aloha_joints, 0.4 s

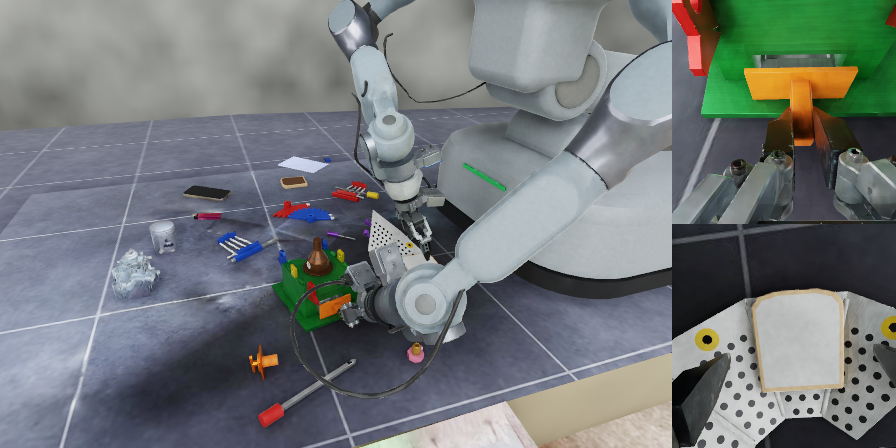R joints -16 72 -76 83 -29 11 -63, 186 2 56, -30 3 -95, 7 100 1, 95. L joints 35 -56 35 -45 -22 -21 43, 424 134 32, 17 -75 -64, -97 -22 0, 14. Camera 642 747 584, -28 -83 -48, -95 31 0
[0.618, -0.974, 0.616, -0.782, -0.385, -0.370, 0.753, 0.14, -0.276, 1.264, -1.332, 1.444, -0.504, 0.191, -1.095, 0.94]

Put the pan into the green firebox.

[0.621, -0.993, 0.599, -0.795, -0.357, -0.346, 0.743, 0.00, -0.276, 1.264, -1.332, 1.444, -0.504, 0.191, -1.095, 0.94]
